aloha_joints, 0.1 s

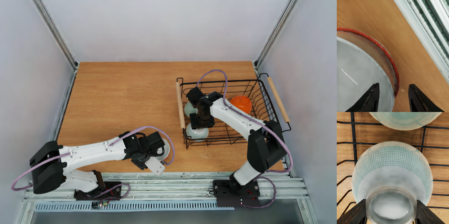R joints 32 92 70 -62 3 26, 263 -152 99, 10 1 -99, 10 -100 0, 46. L joints -64 77 49 -50 -3 63, 116 78 76, 13 -17 -98, -77 60 -20, 32. Camera -151 2 941, 51 -1 -86, -1 -100 1
[-1.122, 1.341, 0.848, -0.867, -0.049, 1.107, 0.34, 0.564, 1.613, 1.215, -1.078, 0.054, 0.451, 0.50]

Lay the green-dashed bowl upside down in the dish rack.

[-1.125, 1.346, 0.847, -0.855, -0.054, 1.105, 0.00, 0.564, 1.614, 1.182, -1.054, 0.057, 0.452, 0.68]
